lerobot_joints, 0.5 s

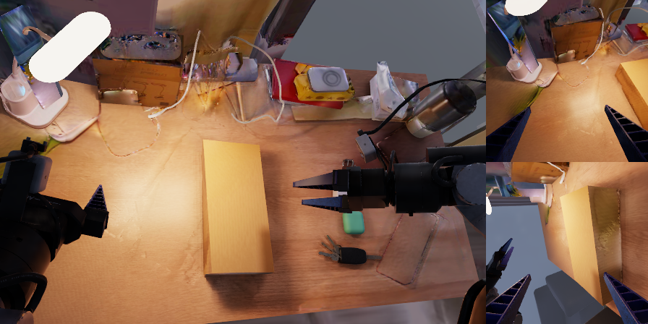R joints -17 -55 25 -102 -110 54 -74, 326 -93 173, 18 84 -51, -11 -49 -86, 103. L joints 25 37 26 -142 57 61 95, 335 317 237, 75 -22 -62, -27 -96 3, 103. Camera 145 216 871, 32 -26 -91, -8 -97 24
{"right_j1.pos": -17.3, "right_j2.pos": -55.0, "right_j3.pos": 24.6, "right_j4.pos": -102.3, "right_j5.pos": -109.6, "right_j6.pos": 54.4, "right_j7.pos": -73.8, "right_grip.pos": 100, "left_j1.pos": 24.9, "left_j2.pos": 37.3, "left_j3.pos": 26.2, "left_j4.pos": -141.8, "left_j5.pos": 56.7, "left_j6.pos": 60.8, "left_j7.pos": 95.0, "left_grip.pos": 100}

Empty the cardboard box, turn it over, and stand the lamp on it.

{"right_j1.pos": -17.3, "right_j2.pos": -55.0, "right_j3.pos": 24.6, "right_j4.pos": -102.3, "right_j5.pos": -109.5, "right_j6.pos": 54.4, "right_j7.pos": -73.8, "right_grip.pos": 100, "left_j1.pos": -1.8, "left_j2.pos": 61.7, "left_j3.pos": 23.8, "left_j4.pos": -116.1, "left_j5.pos": 81.5, "left_j6.pos": 73.1, "left_j7.pos": 98.9, "left_grip.pos": 100}
